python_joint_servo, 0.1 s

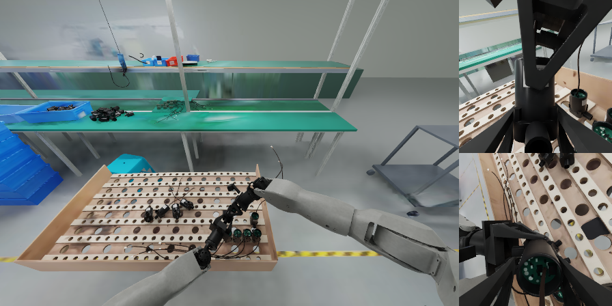R joints -52 -33 79 82 -59 -48 33, 539 45 234, -16 65 -75, 80 -35 -48, 52. L joints 12 40 -61 -91 21 -18 -23, 527 65 192, 87 -49 -5, -49 -84 -22, 45. Torso joints -195. Base. Camera 157 59 927, 77 0 -64, 0 -100 0
right.servo_j([-0.903, -0.571, 1.379, 1.423, -1.025, -0.835, 0.579])
right.gripper.move(0.052)
left.servo_j([0.203, 0.704, -1.057, -1.591, 0.370, -0.322, -0.406])
left.gripper.move(0.045)
torso.move(-0.195)
base.move(0.000, 0.000, 0.000)

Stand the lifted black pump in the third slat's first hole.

right.servo_j([-0.906, -0.569, 1.379, 1.420, -1.027, -0.837, 0.574])
right.gripper.move(0.034)
left.servo_j([0.204, 0.705, -1.056, -1.591, 0.370, -0.325, -0.406])
left.gripper.move(0.034)
